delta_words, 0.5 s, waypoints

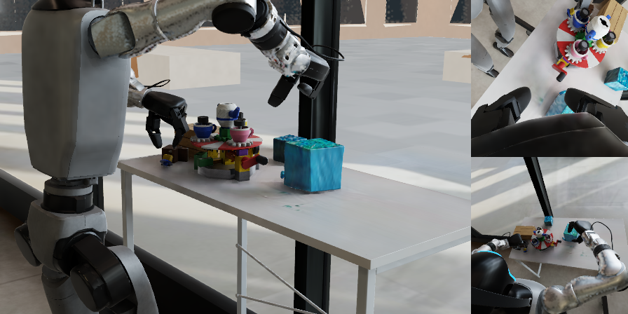R 85 173 1268, -46 77 44, 36 -29 89, 40, tips -27 54 126, -27 101 119, -53 38 50. L -155 322 1519, 0 99 -13, 86 -6 -50, 36, tips 22 60 122, 25 101 125, 50 39 48. Camera 372, 0 22 97, 100 -1 0

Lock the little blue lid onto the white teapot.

R right 0 tipaway 0 open 5t500500500i500500500m500500500 L down 1 away 3 ccw 1 open 7t500500500i500500500
